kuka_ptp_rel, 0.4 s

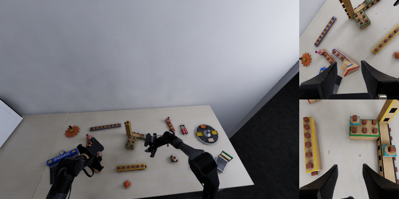R joints 27 113 -70 48 41 -86, 334 -10 91, 8 58 -81, 98 -18 -3, 47. L joints -8 55 -56 0 64 35, 227 266 271, 53 -7 -85, -60 -74 -31, 47. Camera -40 7 971, 69 -4 -72, -3 -100 2

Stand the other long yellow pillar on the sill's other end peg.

R: PTP_REL {A1 6.14, A2 -1.23, A3 2.49, A4 0.50, A5 -2.20, A6 0.96}
L: GRIP(47.2)
